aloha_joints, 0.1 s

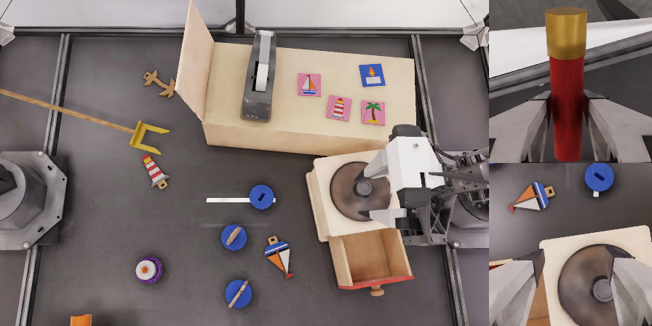R joints 16 -36 40 -12 54 20, -40 -191 252, 0 57 -82, 100 1 1, 44. L joints 117 -5 39 2 57 -47, 250 599 88, -1 1 -100, 96 -29 -1, 22. Camera -161 4 795, 30 -1 -95, 0 -100 1
[2.049, -0.094, 0.676, 0.033, 0.987, -0.816, 0.36, 0.274, -0.635, 0.696, -0.213, 0.944, 0.348, 0.73]

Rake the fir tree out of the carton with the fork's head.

[2.075, -0.078, 0.667, 0.043, 0.976, -0.864, 0.00, 0.274, -0.635, 0.696, -0.213, 0.944, 0.348, 0.73]
